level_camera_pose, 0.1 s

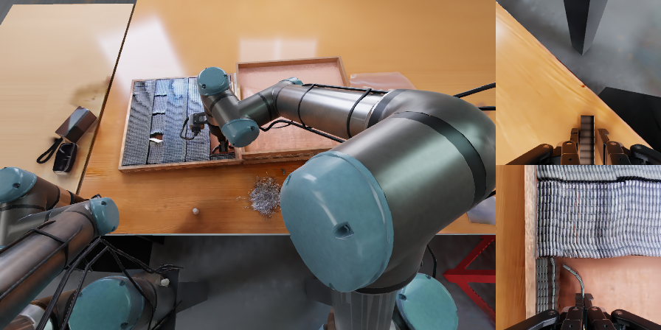R -89 759 420, 0 100 0, -6 0 100, 3. L -482 773 172, 0 100 -1, -73 0 -68, 25. Camera 787, -1 91 42, 100 2 0
R478690355500600500494500600003 L380693293500600499427500432025

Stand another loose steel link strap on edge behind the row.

R478690355500600500493500600018
